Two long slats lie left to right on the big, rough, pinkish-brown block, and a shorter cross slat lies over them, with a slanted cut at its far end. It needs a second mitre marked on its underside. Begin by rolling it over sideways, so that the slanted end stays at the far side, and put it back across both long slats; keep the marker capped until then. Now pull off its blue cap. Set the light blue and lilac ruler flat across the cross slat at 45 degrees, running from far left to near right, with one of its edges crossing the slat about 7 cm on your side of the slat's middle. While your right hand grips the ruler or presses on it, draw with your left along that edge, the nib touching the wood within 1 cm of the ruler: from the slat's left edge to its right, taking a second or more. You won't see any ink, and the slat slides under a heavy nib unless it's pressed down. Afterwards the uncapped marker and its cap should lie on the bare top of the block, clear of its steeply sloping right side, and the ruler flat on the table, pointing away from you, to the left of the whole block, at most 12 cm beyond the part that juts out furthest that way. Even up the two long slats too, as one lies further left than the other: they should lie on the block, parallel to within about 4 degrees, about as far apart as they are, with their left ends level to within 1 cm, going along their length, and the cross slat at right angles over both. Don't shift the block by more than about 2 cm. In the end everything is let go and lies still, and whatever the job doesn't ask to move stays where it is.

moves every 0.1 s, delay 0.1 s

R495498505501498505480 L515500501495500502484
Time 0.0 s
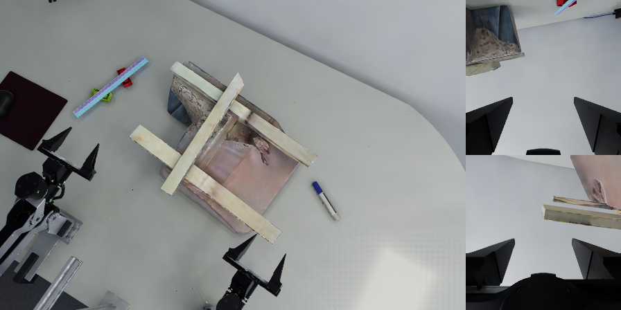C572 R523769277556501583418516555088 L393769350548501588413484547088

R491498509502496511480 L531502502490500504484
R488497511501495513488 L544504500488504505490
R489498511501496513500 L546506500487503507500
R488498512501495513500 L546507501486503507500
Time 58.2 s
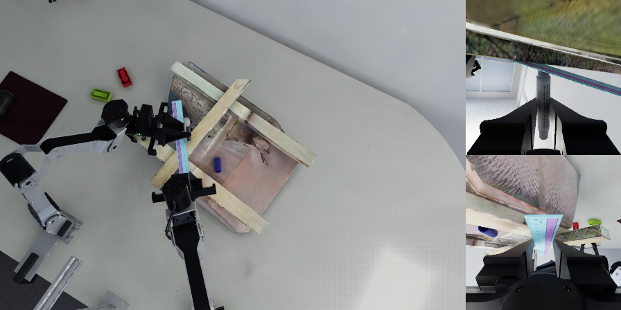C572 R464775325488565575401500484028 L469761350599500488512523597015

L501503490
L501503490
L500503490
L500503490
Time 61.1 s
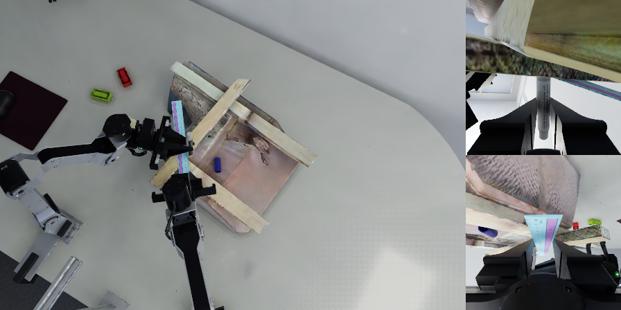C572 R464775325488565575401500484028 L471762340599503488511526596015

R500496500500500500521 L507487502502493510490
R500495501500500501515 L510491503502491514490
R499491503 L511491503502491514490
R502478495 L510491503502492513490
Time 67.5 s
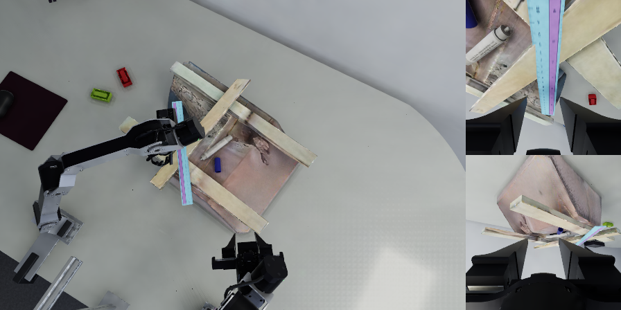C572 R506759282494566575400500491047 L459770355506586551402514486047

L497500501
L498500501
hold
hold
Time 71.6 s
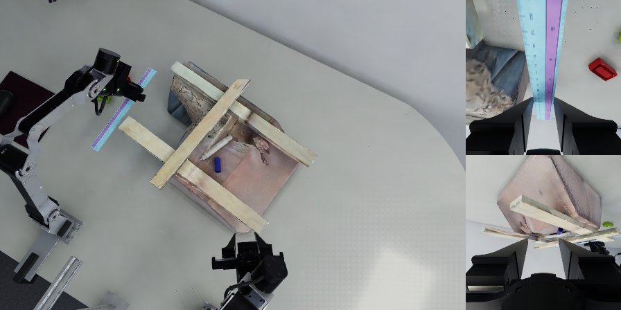C572 R506759282494566575400500491047 L422791396536585538414514549028

L498543498
L499528498
L499528498
L500532500
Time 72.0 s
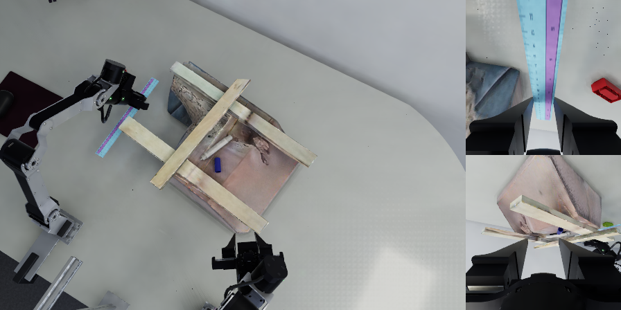C572 R506759282494566575400500491047 L422803395535586537414514549028

L500539500
L498530496
L498524496
L500520500
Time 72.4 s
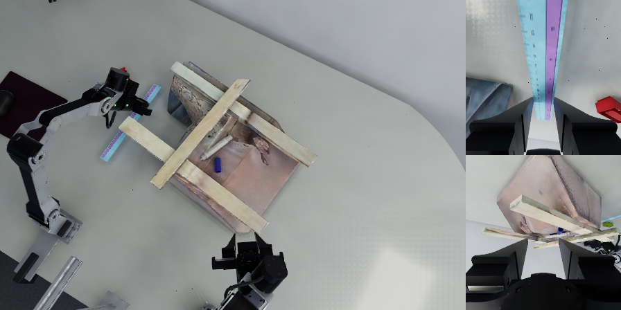C572 R506759282494566575400500491047 L422815395534587536414514549028

L501522501
L500525499
L499518498499500500518
L499508499500500500518
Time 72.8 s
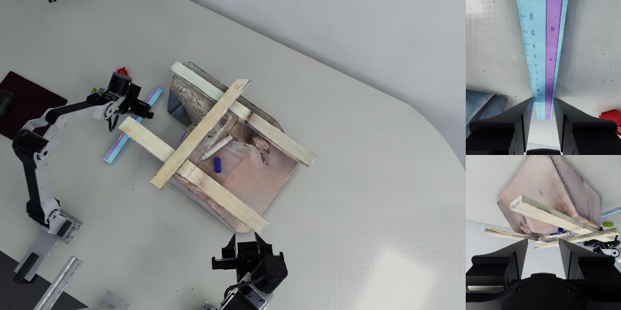C572 R506759282494566575400500491047 L422821396535586537414514549030

L500500500500500500514
hold
hold
hold
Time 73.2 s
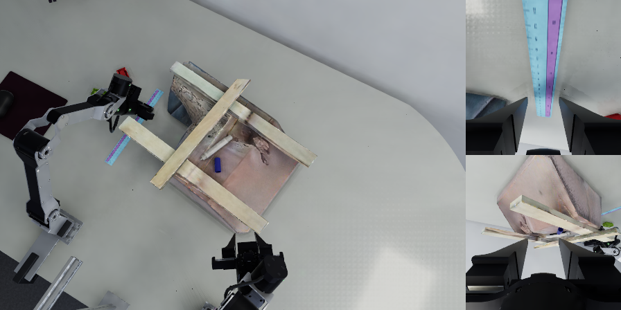C572 R506759282494566575400500491047 L422822396536586537414514550045

L499483500
L499466500
L496450500
L494440502503500498500
L489438500
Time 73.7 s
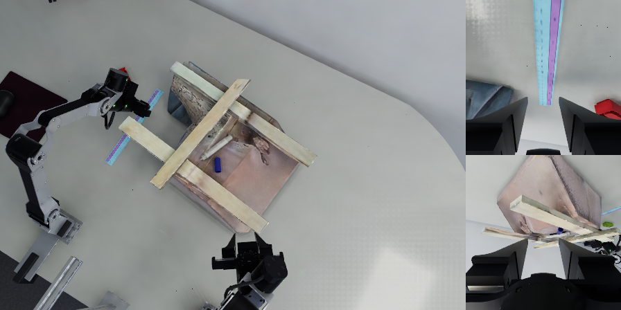C572 R506759282494566575400500491047 L421811394535587535414514549045

L487438498
L486437498
L487437498
L480447496
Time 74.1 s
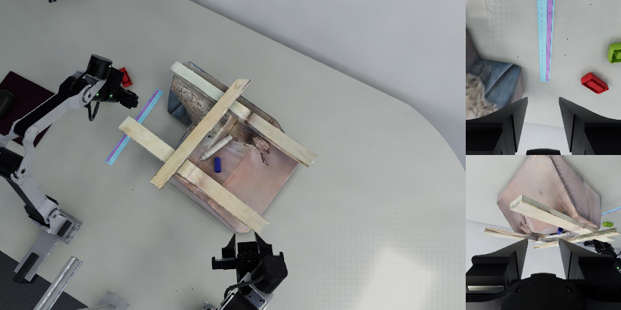C572 R506759282494566575400500491047 L416790392535587535414514550045

L473458492
L474483492
L481503494
L487514495
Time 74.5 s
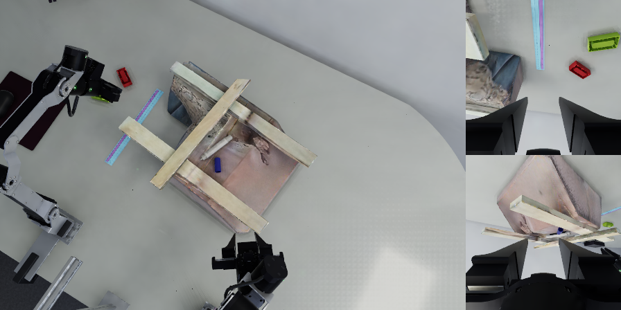C572 R506759282494566575400500491047 L407776390536585538414514550045

L490514496
L492510497
L494506498
L495505499
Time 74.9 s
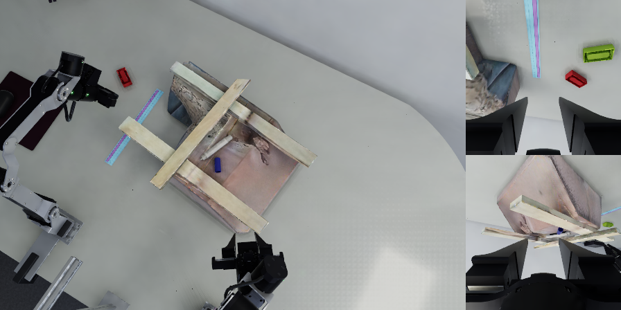C572 R506759282494566575400500491047 L404782388535586536414514550045

L495505499
L495505499
L495505499
L497503499
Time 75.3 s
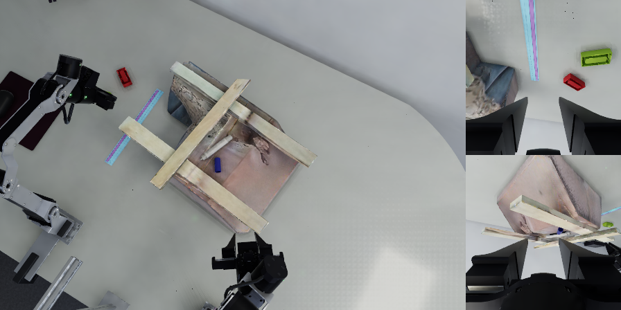C572 R506759282494566575400500491047 L402784387535586536414514550045

hold
hold
L500498502
L500499501
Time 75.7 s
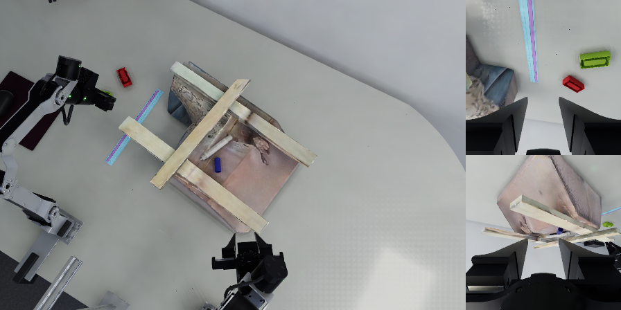C572 R506759282494566575400500491047 L401785387535586536414514549045

L500499501
hold
hold
hold
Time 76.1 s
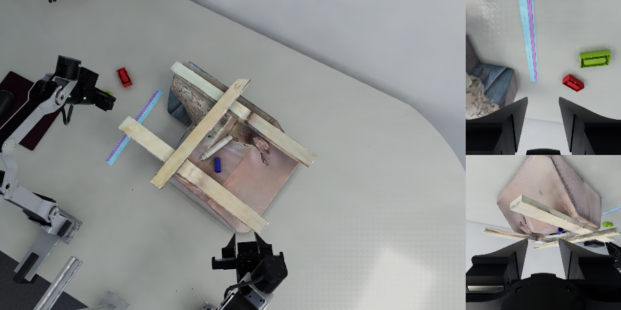C572 R506759282494566575400500491047 L401784387536586537414514550045

hold
hold
hold
hold
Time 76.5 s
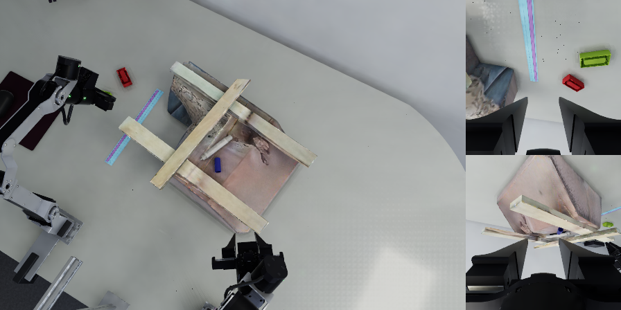C572 R506759282494566575400500491047 L401784387536586537414514550045

hold
hold
hold
hold
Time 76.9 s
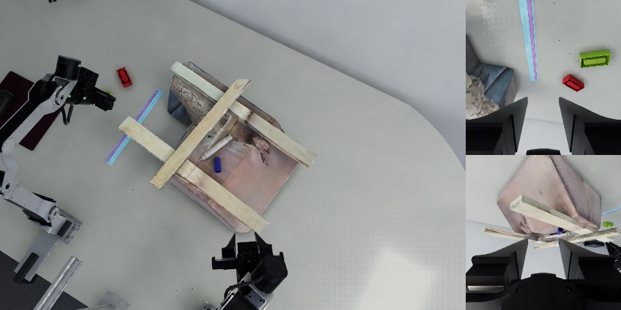C572 R506759282494566575400500491047 L401784387536586537414514550045

done
